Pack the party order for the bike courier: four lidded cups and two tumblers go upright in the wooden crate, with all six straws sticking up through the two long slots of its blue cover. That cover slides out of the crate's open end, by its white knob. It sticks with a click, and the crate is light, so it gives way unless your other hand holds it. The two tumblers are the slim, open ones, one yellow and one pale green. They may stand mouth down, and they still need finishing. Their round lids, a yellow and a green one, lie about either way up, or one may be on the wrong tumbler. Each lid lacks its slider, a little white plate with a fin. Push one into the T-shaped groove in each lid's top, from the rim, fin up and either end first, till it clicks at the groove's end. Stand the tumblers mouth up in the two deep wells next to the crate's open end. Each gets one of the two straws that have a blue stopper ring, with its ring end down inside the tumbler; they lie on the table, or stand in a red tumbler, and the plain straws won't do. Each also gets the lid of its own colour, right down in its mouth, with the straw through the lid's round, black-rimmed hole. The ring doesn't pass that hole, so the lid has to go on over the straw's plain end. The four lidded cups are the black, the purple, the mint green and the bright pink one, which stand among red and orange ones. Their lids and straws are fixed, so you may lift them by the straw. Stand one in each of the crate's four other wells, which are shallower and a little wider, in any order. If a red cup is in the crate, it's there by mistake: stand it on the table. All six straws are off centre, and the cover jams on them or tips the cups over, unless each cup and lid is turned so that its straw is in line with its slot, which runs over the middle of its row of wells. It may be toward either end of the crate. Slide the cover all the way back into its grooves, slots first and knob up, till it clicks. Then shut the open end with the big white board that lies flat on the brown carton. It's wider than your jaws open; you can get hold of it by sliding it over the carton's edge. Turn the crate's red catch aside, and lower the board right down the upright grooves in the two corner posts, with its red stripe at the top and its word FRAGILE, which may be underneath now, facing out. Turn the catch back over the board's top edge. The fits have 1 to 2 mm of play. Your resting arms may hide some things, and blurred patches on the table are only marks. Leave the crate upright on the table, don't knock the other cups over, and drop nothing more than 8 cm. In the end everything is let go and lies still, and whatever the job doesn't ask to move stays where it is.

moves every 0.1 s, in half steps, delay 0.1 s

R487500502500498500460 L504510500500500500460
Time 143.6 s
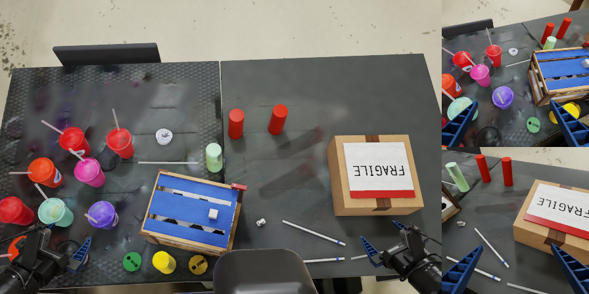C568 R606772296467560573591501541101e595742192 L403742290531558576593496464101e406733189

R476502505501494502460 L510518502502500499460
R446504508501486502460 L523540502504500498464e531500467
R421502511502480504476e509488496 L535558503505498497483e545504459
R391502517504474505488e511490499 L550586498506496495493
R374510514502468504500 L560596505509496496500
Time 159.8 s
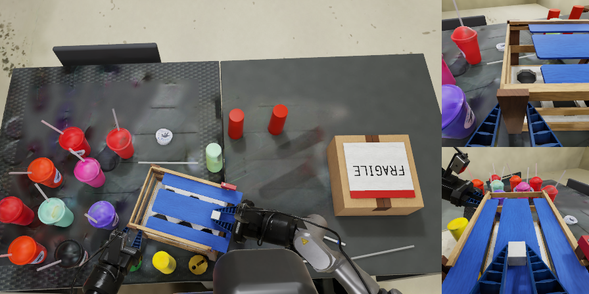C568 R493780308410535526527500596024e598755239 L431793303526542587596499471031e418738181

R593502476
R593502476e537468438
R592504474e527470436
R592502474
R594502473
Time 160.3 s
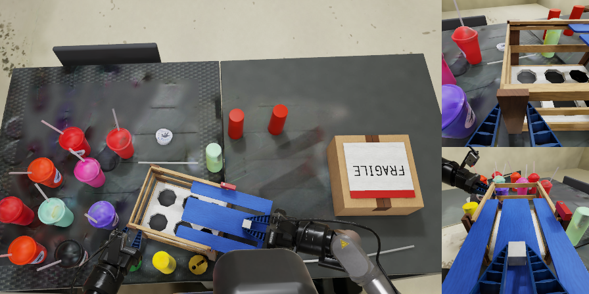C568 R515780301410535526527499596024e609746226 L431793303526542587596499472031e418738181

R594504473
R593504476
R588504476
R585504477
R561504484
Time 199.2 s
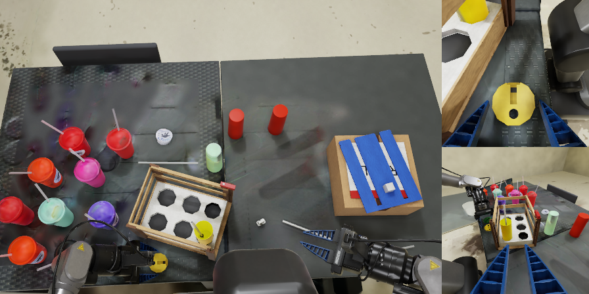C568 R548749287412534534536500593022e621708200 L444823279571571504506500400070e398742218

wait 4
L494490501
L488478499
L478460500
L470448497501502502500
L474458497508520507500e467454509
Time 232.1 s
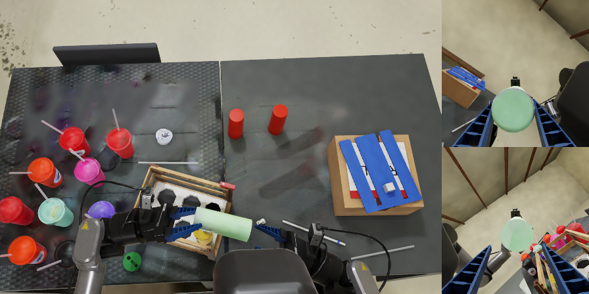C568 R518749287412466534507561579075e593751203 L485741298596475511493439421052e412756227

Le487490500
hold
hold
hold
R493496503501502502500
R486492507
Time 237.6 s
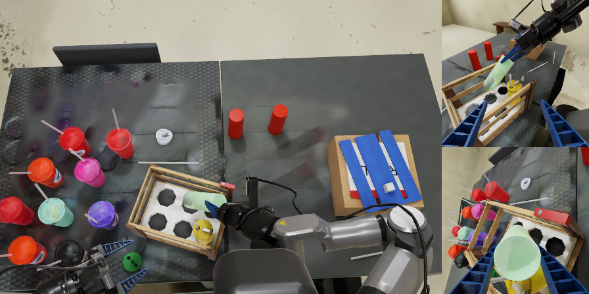C568 R491775317440563550578560518056e597719285 L445748276580533551554498416075e407721179

R509516505468516424490e335420581 L495502498
R500514509480514443490e361452548
R490516516490510465490
R502530508493506481490 Le495484498
R498528505 Le495482498
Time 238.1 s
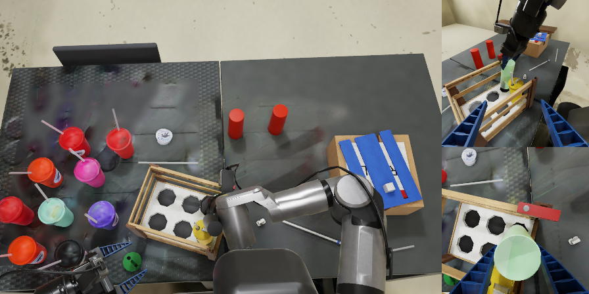C568 R493782317484591537598517499056e568706300 L444749275578534552555500417075e409720178

R501518502
R501506497
R498500501
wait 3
R499500503503502501490
R497502504504502503490
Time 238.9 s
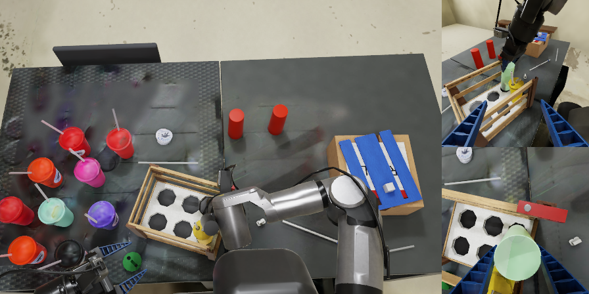C568 R493786318486592537599515499056e566708300 L444749275578534552555500417075e408718178

hold
hold
R500506500
R500510500
R502510499
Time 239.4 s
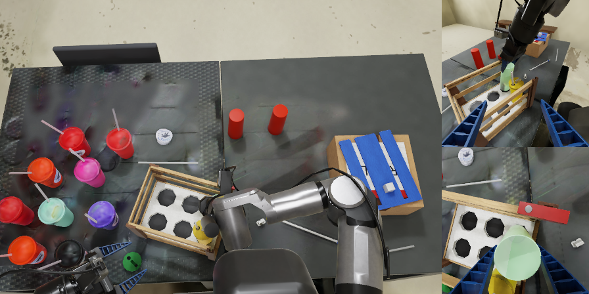C568 R493786318485591538599517498056e566709300 L444749275578534552555500417075e408718178

R503506496
R503506496
R505506496
R504508498
R502510499
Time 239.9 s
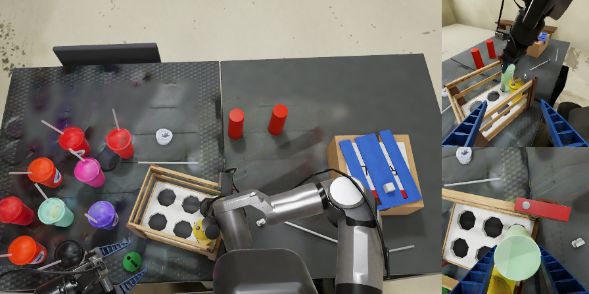C568 R493788318485591539599517498056e566709300 L444749275578534552555500417075e408718178

R494512505495500494490
R487514510490500489490
R481516516488502484490
R477522517483502479490
R483524510486500485490
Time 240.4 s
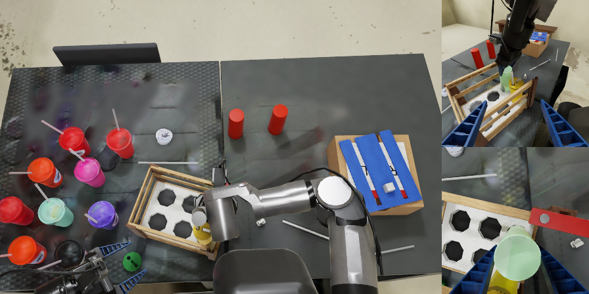C568 R491791320492594533600509498057e559710300 L444749275578534552555500417075e408718178

R491522509494502492490
R495516504
R498510501
R500504500
hold
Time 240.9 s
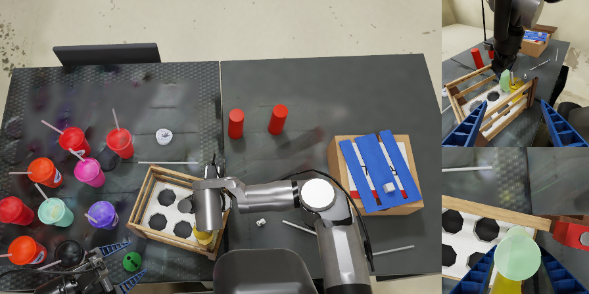C568 R489796322500596527600501497056e551711299 L444749275578534552555500417075e408718178

hold
hold
R498502501500500500514
R498502501500500500508
R500502500500500500506
hold
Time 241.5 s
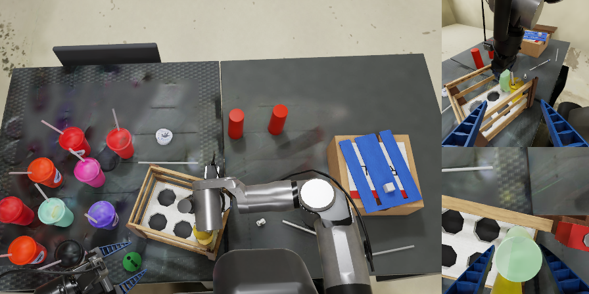C568 R489796322500596527600501497065e551711299 L444749275578534552555500417075e408718178

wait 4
R501486497
R502474495
R498446492
R497428488
R504434489500490500500
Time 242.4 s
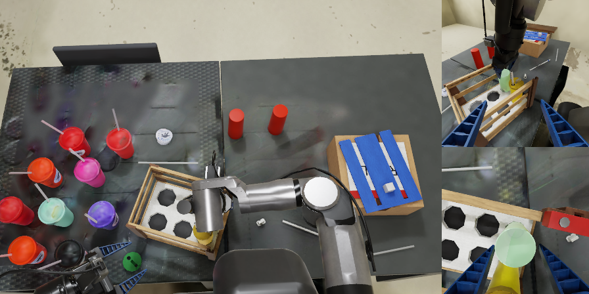C568 R490791320501596526600500496065e552709300 L444749275578534552555500417075e408718178

R513446490497480499500
R548476493495466498500
R574498493492456497500
R607528491488452494500e615518490
R620544492488448493500e622526477
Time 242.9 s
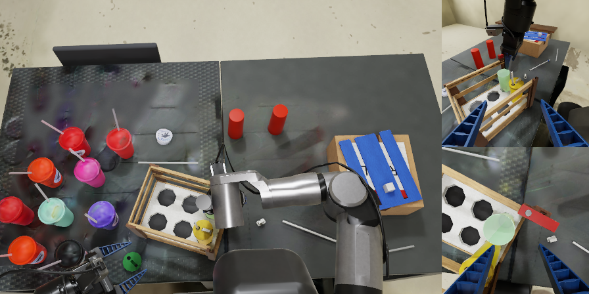C568 R498782317496597522598499522065e563703301 L444749275578534552555500417075e408718178

R627556488488452493500
R626558486488454494500
R626566485488454493500
R621570484489452490500
R616574483489452490500
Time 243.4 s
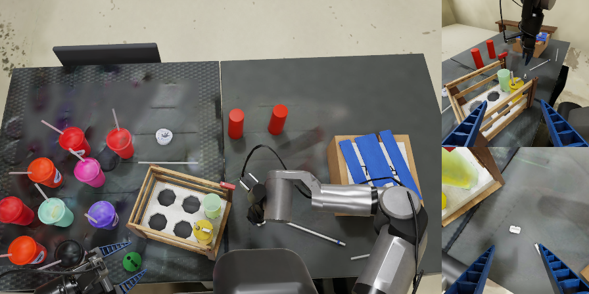C568 R529795315494599510575498566065e592707293 L444749275578534552555500417075e408718178

R611576482489454490500e552524460
R592566485491464491500e537524467
R573554485493472494500
R549536492496480495500
R535524494496490495500
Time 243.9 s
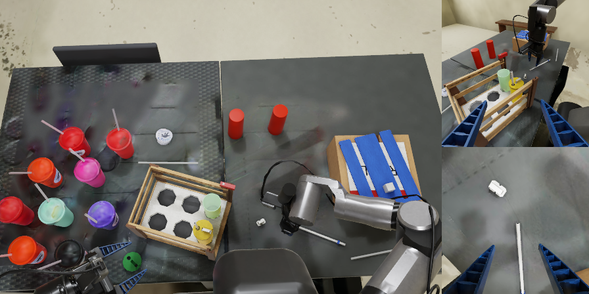C568 R554813311500600500540500591065e603711284 L444749275578534552555500417075e408718178

R513510500
R504502500
hold
hold
R501508502500500500463
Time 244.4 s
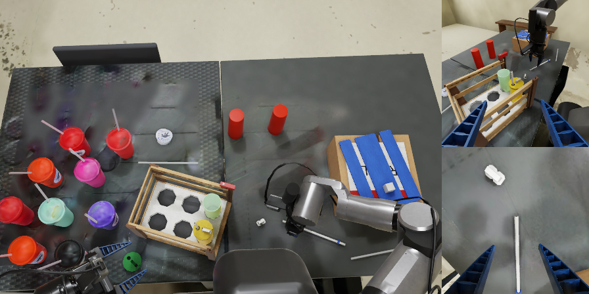C568 R557815310501600499537500593065e604712284 L444749275578534552555500417075e408718178

R499518503500500500463
R500532500500500500477
R500540500500500500495
R502540499
R499536498
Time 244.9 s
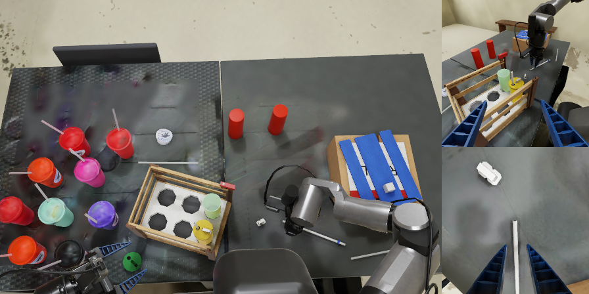C568 R558821311501600499538500593029e602715284 L444749275578534552555500417075e408718178

R499526498
R499516498
R498510501
R498508501
R500506500
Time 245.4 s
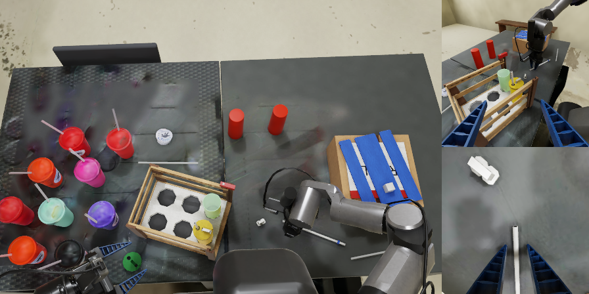C568 R557826311501600499538500593029e601718284 L444749275578534552555500417075e408718178

R500504500
R499504498
R499504498
R500504500
R499504498
R499504498
R499504498
R499504498
R499504498
R499504498
R499504498
R500504500
R499502498500500500472
R499502498500500500472
R497502495498500501485
R498502496498500501494
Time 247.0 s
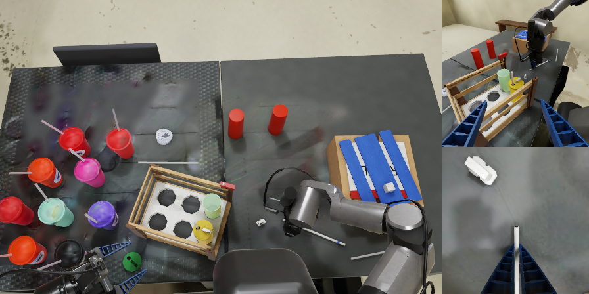C568 R558826311501600500538500593006e601718284 L444749275578534552555500417075e408718178

R498502496500500500494
R498502496500500500494
R498490496
R499478498
R497448504502500504494
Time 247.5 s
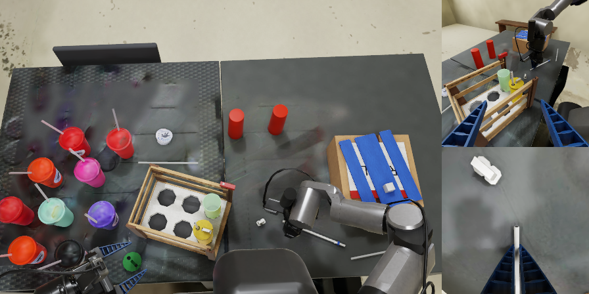C568 R557826310501600499538500593006e601718284 L444749275578534552555500417075e408718178

R494426507504500505494
R473414513513502518494
R449410518520502533494
R430406520523502540494
R415406521524504542494
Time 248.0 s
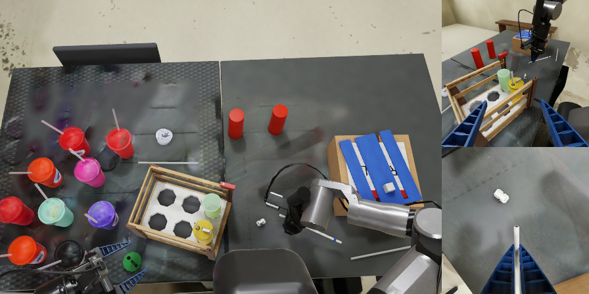C568 R552809311488599507539499592006e609707280 L444749275578534552555500417075e408718178

R407406520522504542494e530488466
R407408518522502542495e523496469
R409410519522502542495
R408408517522502541494
R409406519522502541495
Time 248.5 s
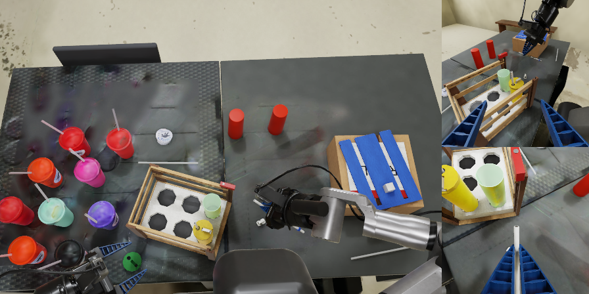C568 R525782317449581529543495590006e616704271 L444749275578534552555500417075e408718178

R409406519522500541494
R411404518520500542494
R409402514519498544495
R411402514519500544494
R413404513519502544494
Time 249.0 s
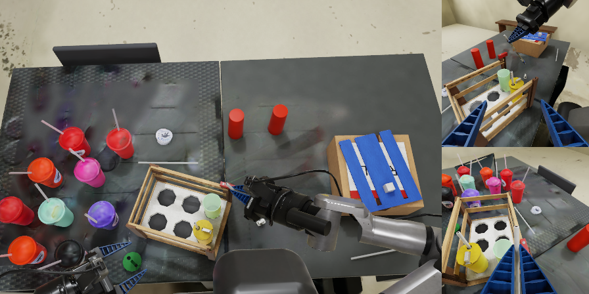C568 R502757323424549542546495589006e616712270 L444749275578534552555500417075e408718178

R422414504520502542494
R435426498517504541494
R455460493512506534494
R469488490511508528494
R487514495505506515494
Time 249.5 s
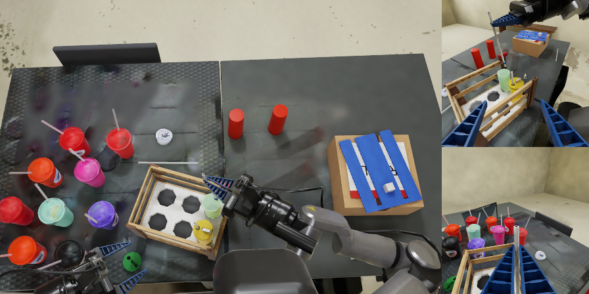C568 R486739323415516550550496587006e608734267 L444749275578534552555500417075e408718178

R496526500499502507494
R502518504
R501508502
hold
hold
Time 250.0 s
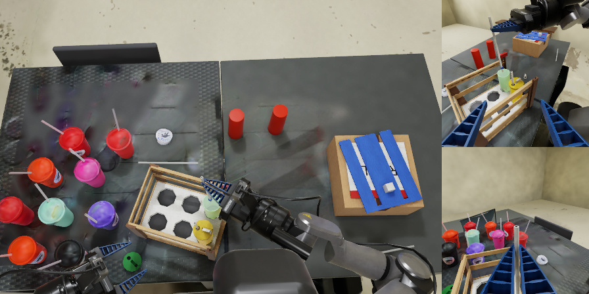C568 R484742323415508552552498585006e604743260 L444749275578534552555500417075e408718178

hold
R500512500
R499524498
R499558498
R499584498
R498610501
R495618503
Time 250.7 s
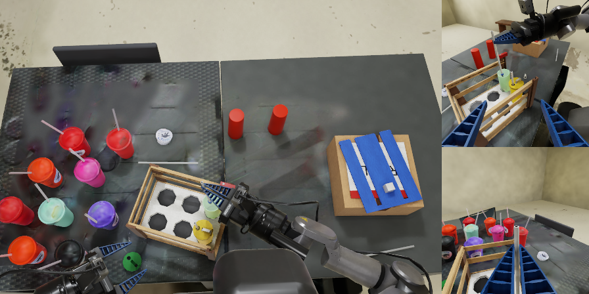C568 R484754323415507552552496586006e602748254 L444749275578534552555500417075e408718178

R494606501
R496588500
R498558501
R500540500
R500524500
